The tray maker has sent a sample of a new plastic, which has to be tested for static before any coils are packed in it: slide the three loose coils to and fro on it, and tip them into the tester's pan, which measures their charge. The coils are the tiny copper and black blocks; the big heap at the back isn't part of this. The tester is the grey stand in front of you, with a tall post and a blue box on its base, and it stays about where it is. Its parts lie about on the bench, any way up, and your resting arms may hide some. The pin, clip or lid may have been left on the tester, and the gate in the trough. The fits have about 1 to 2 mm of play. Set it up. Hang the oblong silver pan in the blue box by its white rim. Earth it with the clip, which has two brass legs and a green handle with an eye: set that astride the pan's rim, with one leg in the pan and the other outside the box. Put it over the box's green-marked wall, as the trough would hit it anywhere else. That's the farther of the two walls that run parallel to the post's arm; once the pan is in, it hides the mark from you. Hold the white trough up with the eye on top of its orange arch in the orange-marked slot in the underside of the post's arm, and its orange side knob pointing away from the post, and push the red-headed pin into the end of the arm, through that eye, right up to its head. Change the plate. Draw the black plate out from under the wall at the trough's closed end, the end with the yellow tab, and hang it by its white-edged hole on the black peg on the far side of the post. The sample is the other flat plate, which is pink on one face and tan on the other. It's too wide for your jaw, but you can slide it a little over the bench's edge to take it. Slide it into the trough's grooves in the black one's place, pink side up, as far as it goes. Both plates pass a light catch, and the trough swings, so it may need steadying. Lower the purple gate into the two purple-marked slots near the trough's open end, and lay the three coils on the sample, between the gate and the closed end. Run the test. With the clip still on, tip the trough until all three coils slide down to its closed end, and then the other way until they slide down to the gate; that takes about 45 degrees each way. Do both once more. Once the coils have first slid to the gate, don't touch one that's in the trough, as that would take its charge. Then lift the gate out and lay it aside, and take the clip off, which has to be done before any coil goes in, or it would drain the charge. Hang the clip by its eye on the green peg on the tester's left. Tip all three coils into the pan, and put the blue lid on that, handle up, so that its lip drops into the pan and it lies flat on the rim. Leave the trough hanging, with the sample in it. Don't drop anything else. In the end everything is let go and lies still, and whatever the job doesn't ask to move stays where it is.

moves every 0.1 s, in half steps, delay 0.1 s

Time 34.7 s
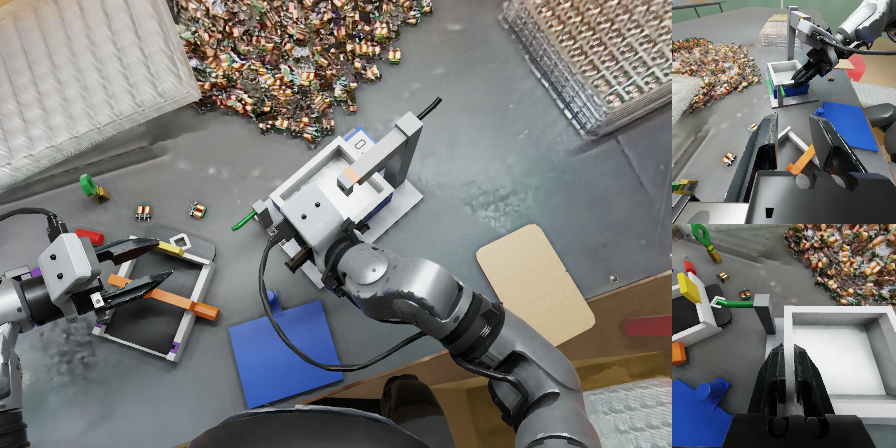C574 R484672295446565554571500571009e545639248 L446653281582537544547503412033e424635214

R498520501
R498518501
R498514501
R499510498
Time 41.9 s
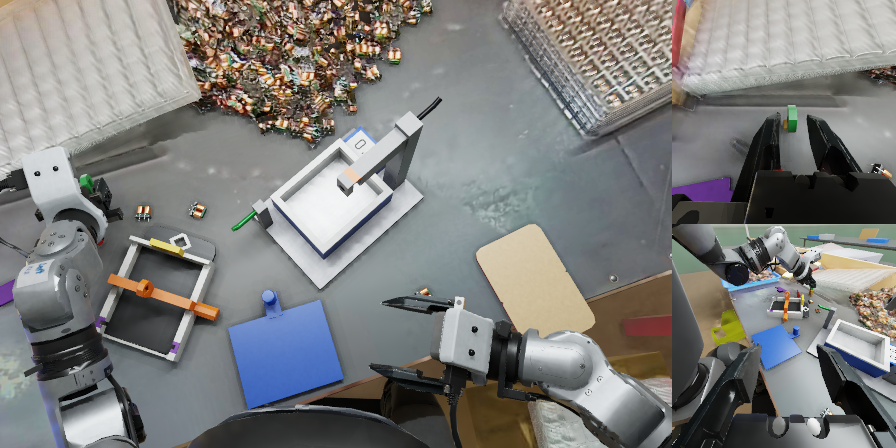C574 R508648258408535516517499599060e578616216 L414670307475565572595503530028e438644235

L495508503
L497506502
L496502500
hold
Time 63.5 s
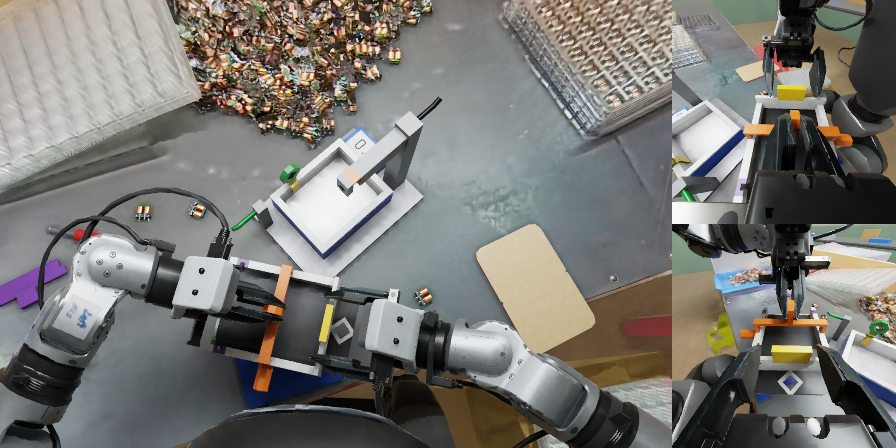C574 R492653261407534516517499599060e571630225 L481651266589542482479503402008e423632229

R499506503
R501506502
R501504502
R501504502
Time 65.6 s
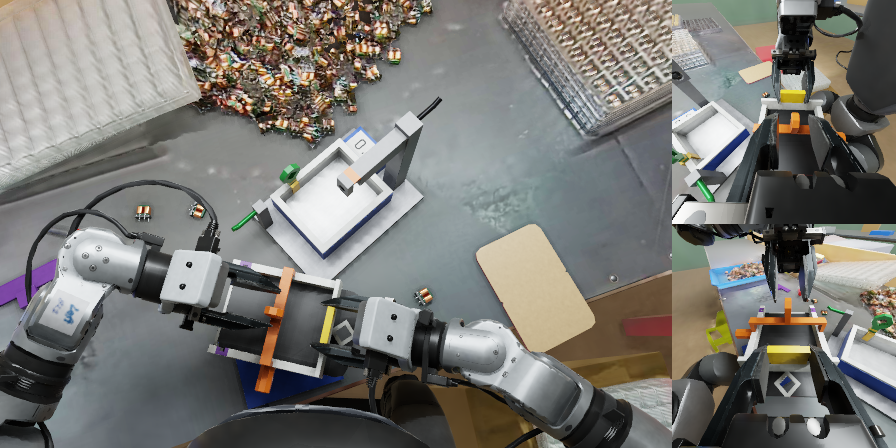C574 R492656261409537517518499598040e570631225 L478647267589541482479503402031e422629229

R500494500 L475476502e482460502
R499494498 L481484500
R499494498 L493494500
R497494499 L494500499
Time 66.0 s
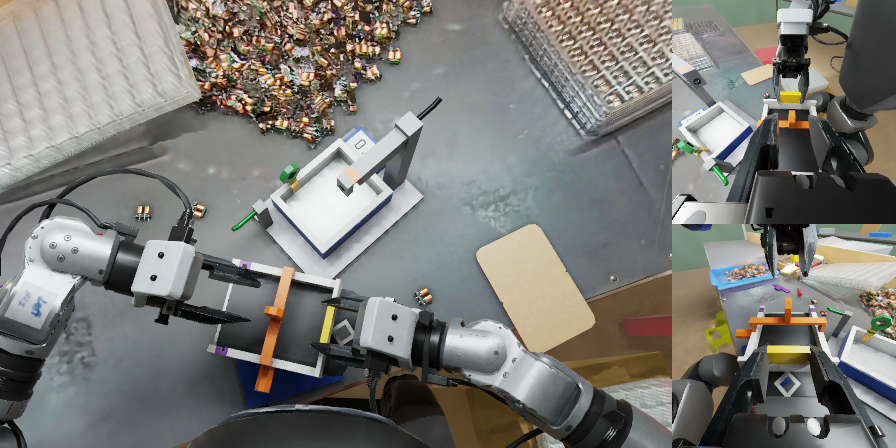C574 R492656261408536517518499598040e570631225 L474642268589541482479503402031e419624229

R497494499 L494504499
R497494499 L494504499
R497492499 L494506499
R497492499 L494506499
R497492499 L496506498
R497492499 L496506498
R497494499 L496506498
R497494499 L496506498
R497494499 L496506498
R497494499 L496506498
R497494499 L496506498
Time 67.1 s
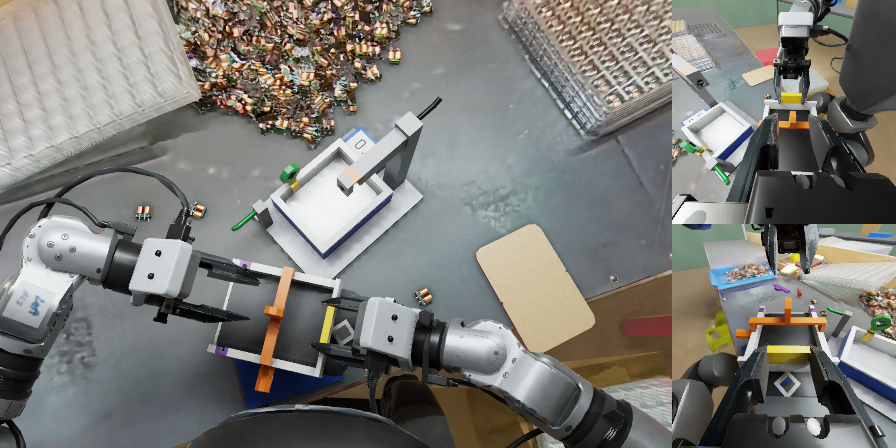C574 R492655261408536517518499598040e570631225 L474642268590541482479503402031e419624229

R499494498 L496506498
R500496500 L496506498
L497504499
L497504499
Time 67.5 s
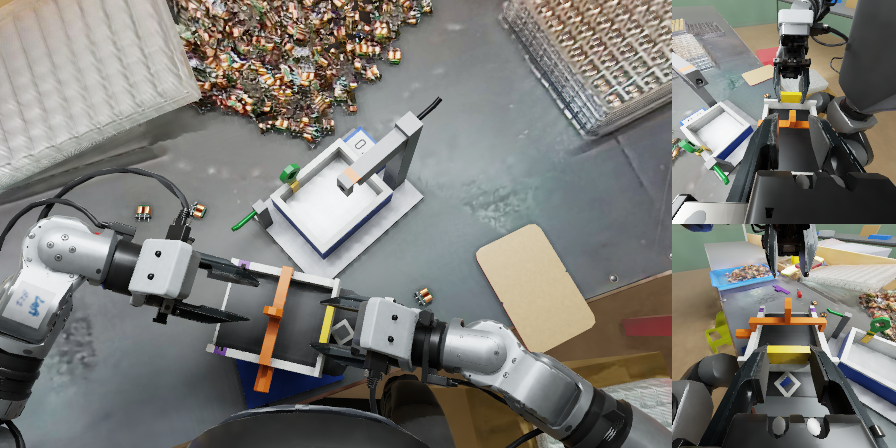C574 R492655261408536517518499598040e570631225 L474642268590541482479503402031e419624229

L497504499
hold
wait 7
R509496496 L494498535507472488500
R520492494 L486498571515444479500
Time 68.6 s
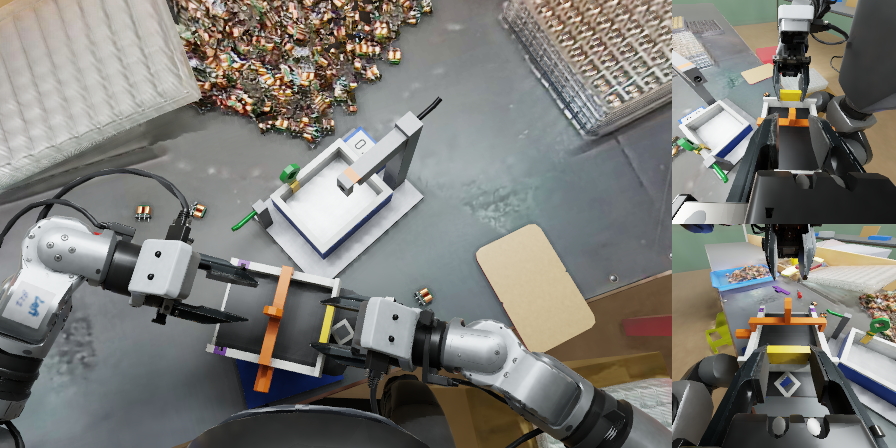C574 R492655261408535517518499598040e570631225 L474643268590541483481502402031e419624228

R529488493 L482492597521424470500
R527482494 L480482606526420467500
R528482499502502503490 L480480606526420467500
R527482502502506503490 L477482605527418468500
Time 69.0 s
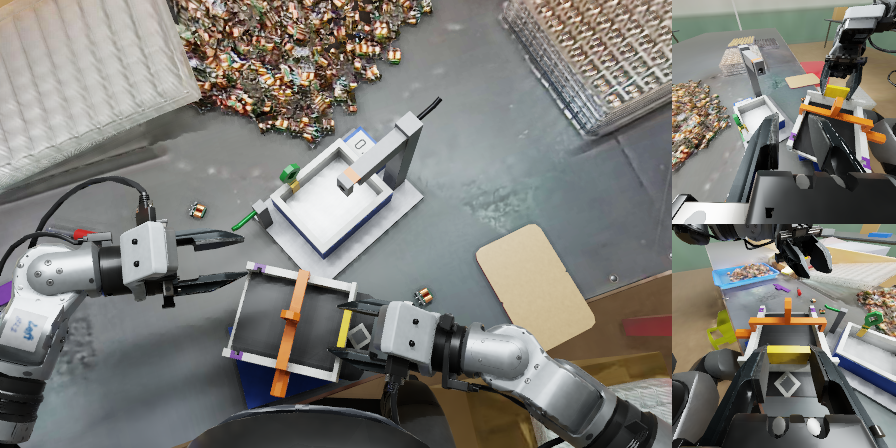C574 R497654260408536517518499598040e573627222 L470644282593526526524511404031e421630222

R528486510502510503490 L471488599522418472500
R529488515502514503490 L467490593520418473500
R527490523503518505490 L453488578514420474500
R529494527502520503490 L440490565509420473500e555552482
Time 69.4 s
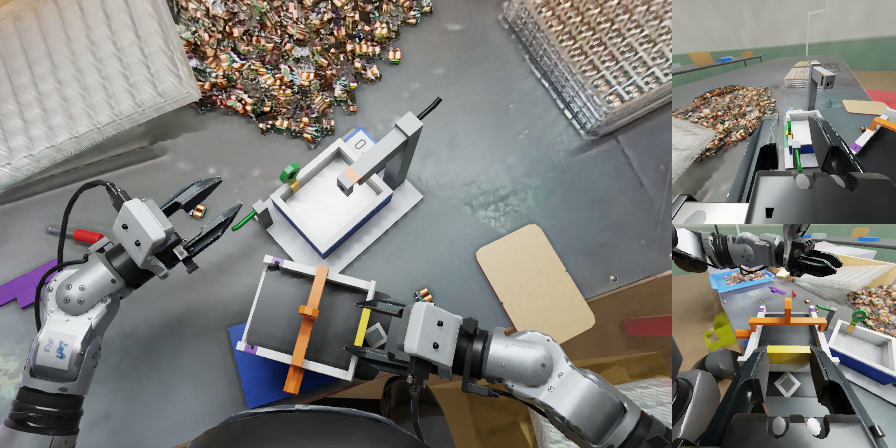C574 R502652261409534522523500597040e575623218 L464643298570506571570512429031e428639219

R527496530504522502490 L422492548499420472500e551542479
R526498529504522502490 L408494538493418471500
R524500530504522502490 L399494527490420473500
R524500530502522503490 L399494524489420472500
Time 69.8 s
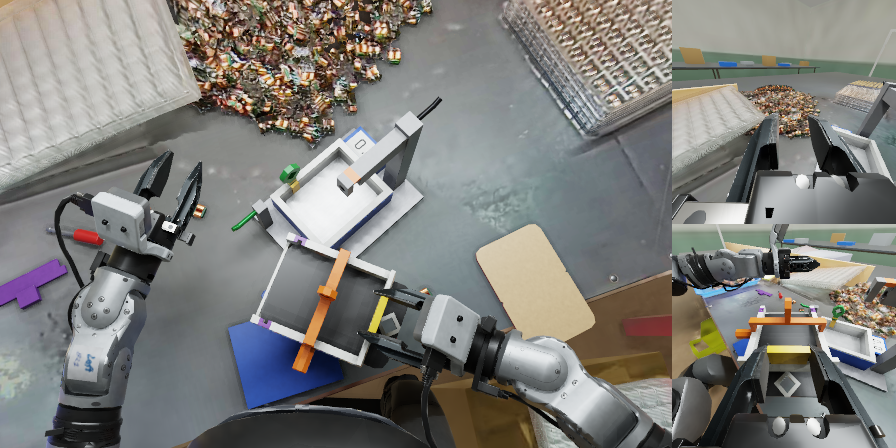C574 R506651265411532533535499594040e576622215 L450644306528499596596498472031e436646216

R524498530502524503490 L401496521487420468500
R524500530502524503490 L407496517487420468500
R524500530502524503490 L419512504481422470500
R523498528502522503490 L432526491473424472500
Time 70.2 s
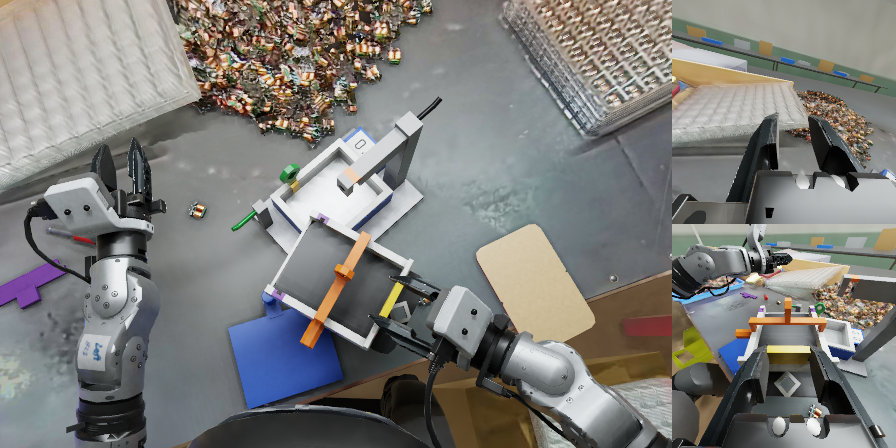C574 R509651269416530545546499589040e575622213 L432644309477507597595481524031e443650220

R525500527501522502490 L454544470464428473500
R526500529502522503490 L470556457458432475500
R526500529502524503490 L484566446455436474500e572506546
R526500529502524503490 L489568443453436475500e573498551
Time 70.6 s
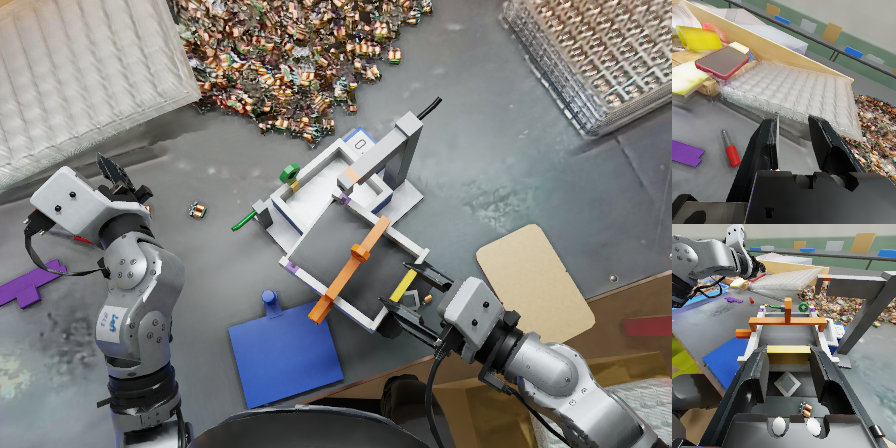C574 R513651273421528555557499582040e575623211 L423651303440533573570477567031e452652229

R525500527501522502490 L489572438447436477500
R526500529503522501490 L486568438447436480500
R517502520503516501490e494510494 L498544461465460487500e527488535
R514504515500512500490 L503534472475470490500
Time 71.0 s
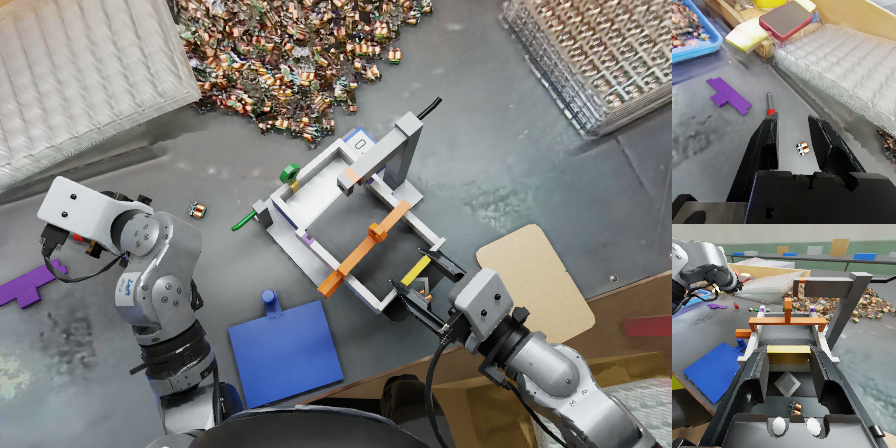C574 R516650277428526565567499574040e574625210 L421663292426559533535493593031e462650237

R513504513500510500490 L503524479478472492500
R504504521501508497490 L502526492487482494500
R490502528 L497526502494494499500
R483504525 L496518512
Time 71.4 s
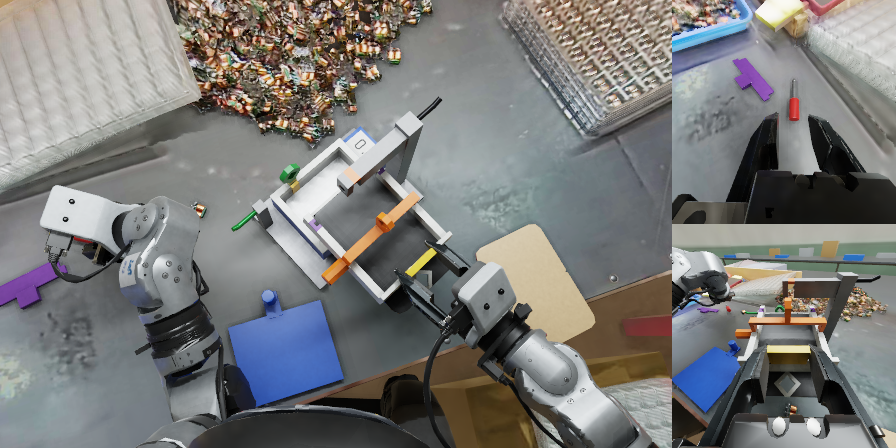C574 R517650280431524568570499571040e573626211 L419669288426567512519504598031e464649241

R483508518 L496510517503504505500
R492510510 L503500515503504505500e513496506
R497508507 L507492515503506505500e516496506
R501506502 L510486515503506505500
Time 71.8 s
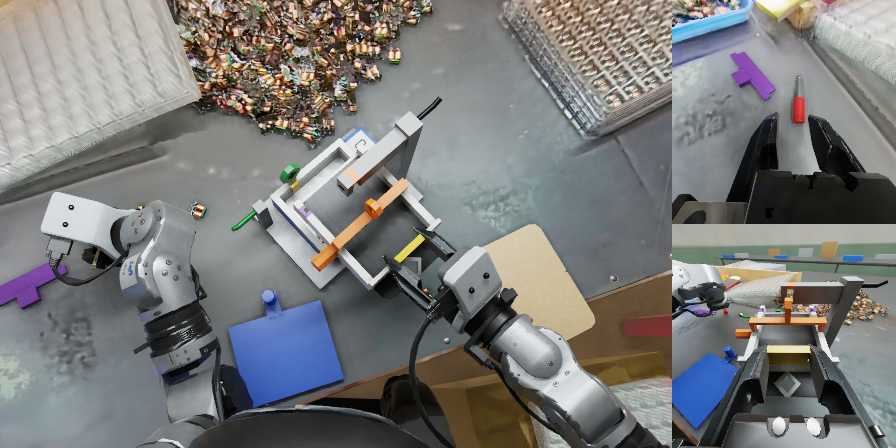C574 R514650283432525569571499571040e572629214 L418674287426567510518504598031e463649241

R502504503 L509482518505506504500
L513482520505506504500
L515482519505506504500
L515482519505508504500
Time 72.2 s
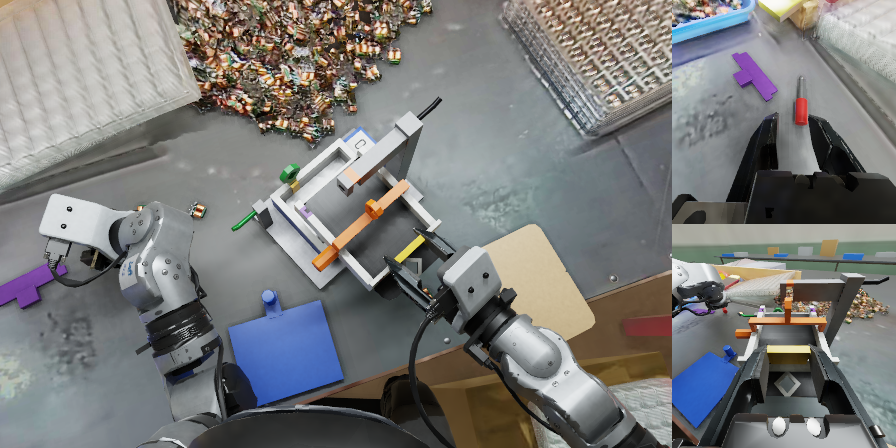C574 R514651283432525569571499571040e572629214 L417674287426567509517505598031e464649241

L515484519505508504500
L515482519505508504500
L515484519505508504500
L515484519505508504500
L515484519505508504500
L515484519505506504500
L515484519505506504500
L510486515505504504500
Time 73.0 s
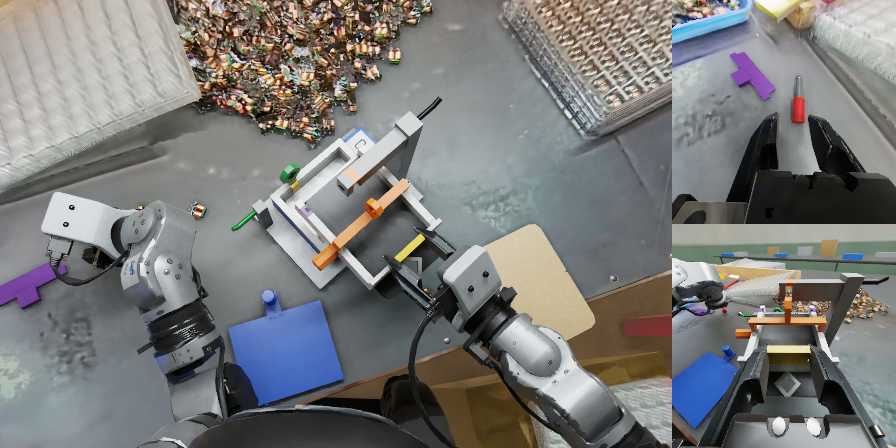C574 R514651283432526569571499570040e572629214 L417673287426566511518504598031e464649241

L509486513504506502500
L510488512504506502500
L510488512504506502500
L510490512
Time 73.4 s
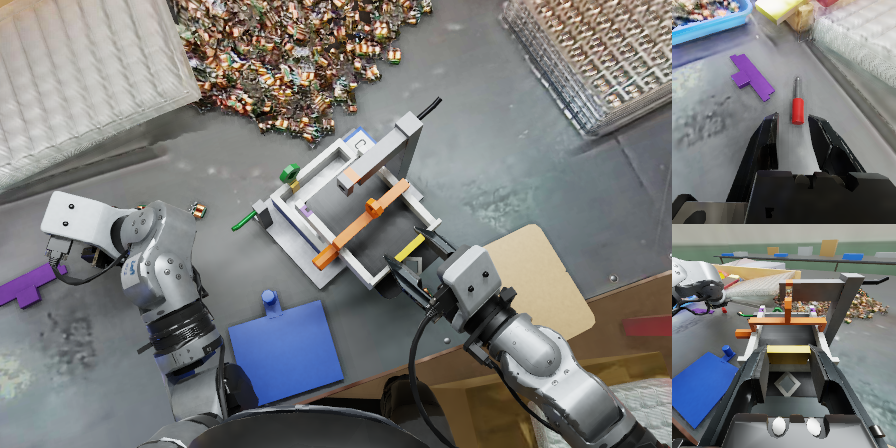C574 R514651283432526569571499570040e572629214 L417673288426566511518504598031e464649241

L510490512
L510490512
L510490512
L510490512
L510490512
L510490512
L508492509
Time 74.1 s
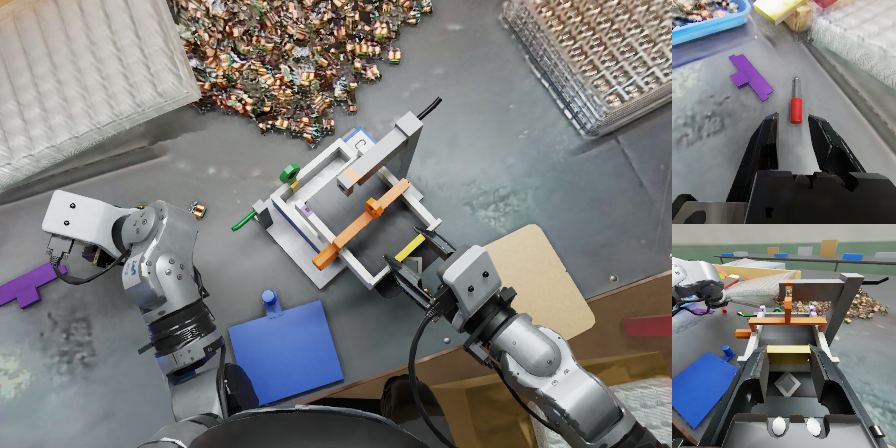C574 R514651283432526569571499570040e572629214 L418673288426566512519503598031e465649241

L504494507
L502496503
L502498503
L501498502
L493512507
L489522512
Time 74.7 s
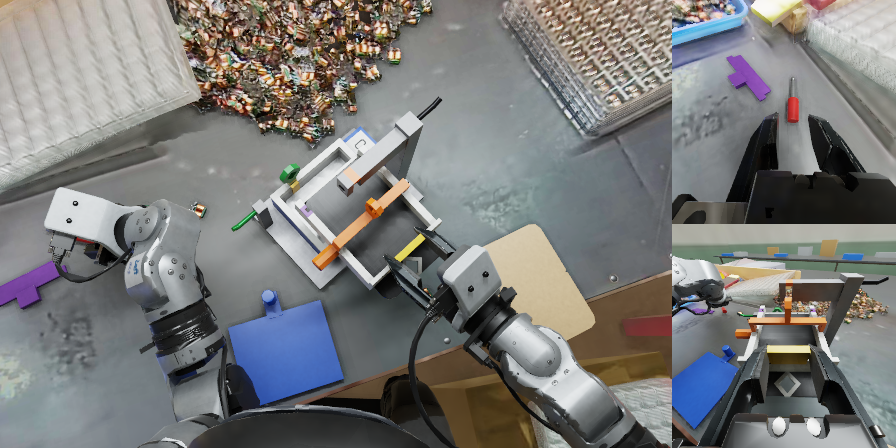C574 R514651283432526569571499570040e572629214 L418672289425565514520502598031e465649241

L483528511498502501500
L483524506
L484520505
L488518503
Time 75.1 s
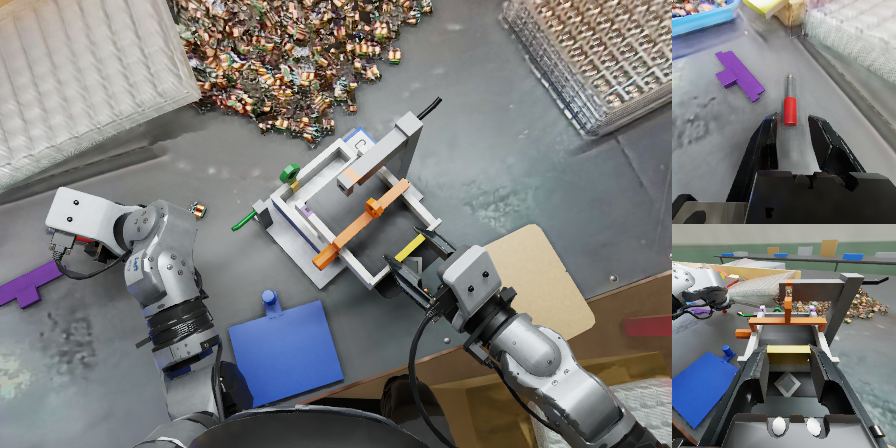C574 R514651283432526569571499570040e572629214 L416677291426565515522503598031e463649241

L489514502
L489508502
L489508502
L489506502
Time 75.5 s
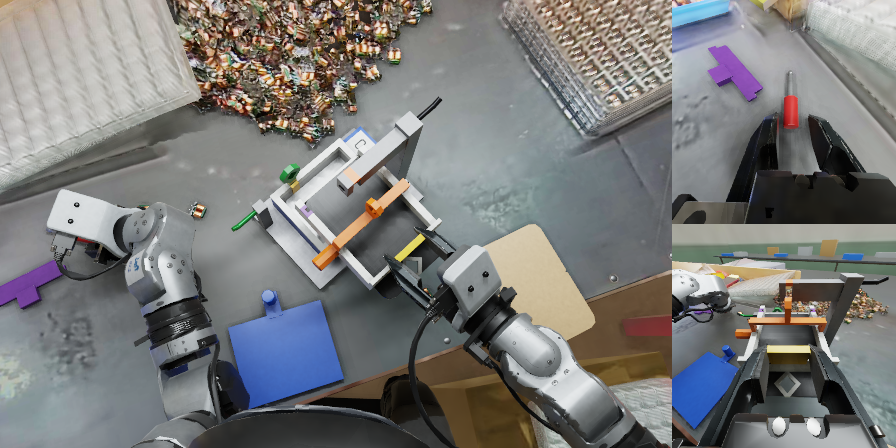C574 R514651283432526569571499570040e572629214 L415679291426566515522503598031e462648242

L489508502
L489504502
L493502500
L496498500
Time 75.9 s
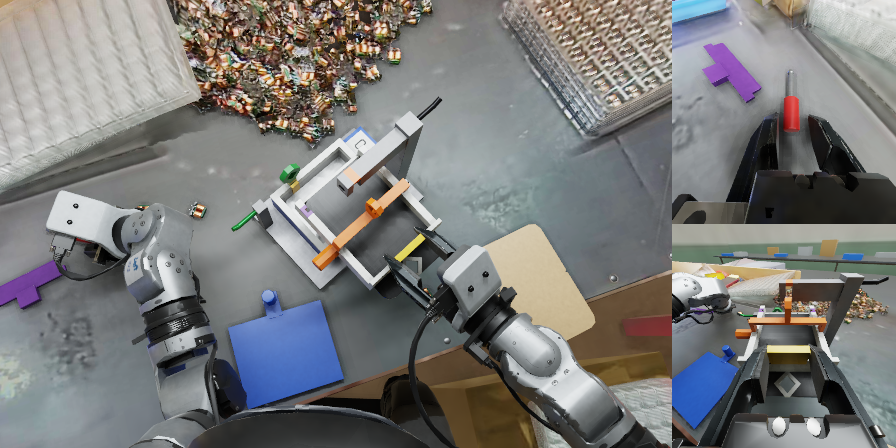C574 R514651283432526569571499570040e572629214 L414681291426566515522503598031e461648242

L496496500
L496498500
L496498500
L496498500
L496496500
L496496500
L497498499
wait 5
L498498501500500500468
L498498501500500500468
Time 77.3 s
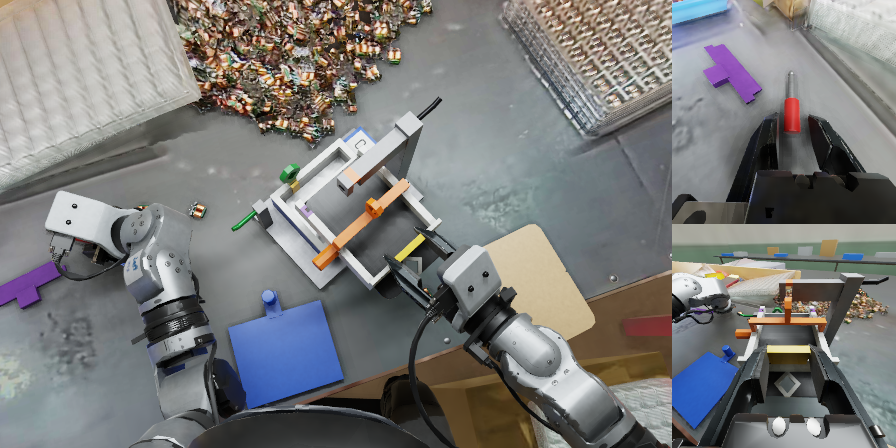C574 R514651283432526569571499570040e572629214 L414681291426565514522503598025e461648242

L498498501500500500481
L500500500500500500485
L501500502500500500485
L501500502500500500485
hold
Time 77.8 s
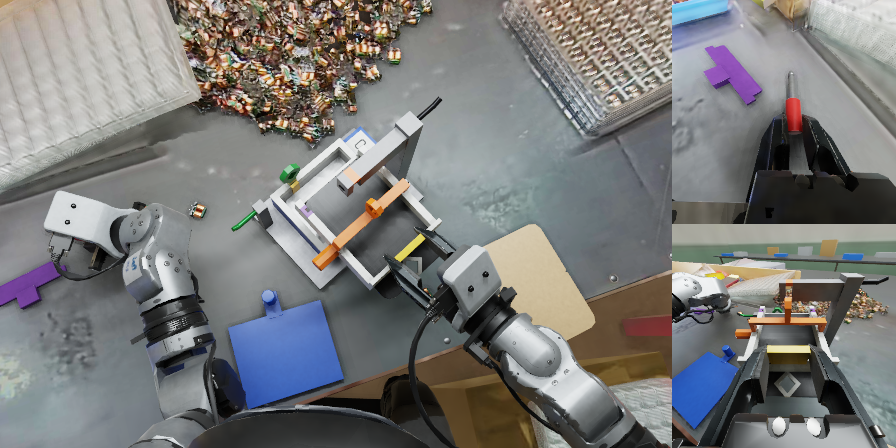C574 R514651283432526569571499570040e572629214 L414681291426565514521503598016e461648242

hold
hold
L500484500
L500468500
L500456500
